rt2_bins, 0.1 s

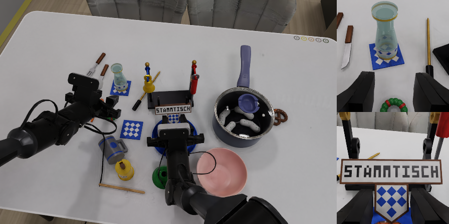R 455 -3 56, 96 20 -21, 21 -98 2, 34. L 482 198 93, 78 -16 -60, -21 -98 -1, 36. Camera 116 -37 698, 49 7 -87, 14 -99 0

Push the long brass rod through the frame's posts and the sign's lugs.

0 128 128 128 128 128 128 255 128 128 128 128 128 128 140
